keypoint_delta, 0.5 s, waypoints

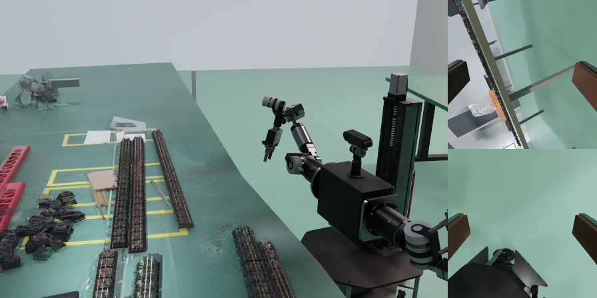R 235 957 2481, -25 96 -10, 36 19 91, 74. L 697 835 1410, -89 40 -23, 44 88 -17, 74. Base. Camera 835, 0 34 94, 100 0 0

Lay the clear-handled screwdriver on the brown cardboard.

R500500500 L476404517531535593516563480 B500500500
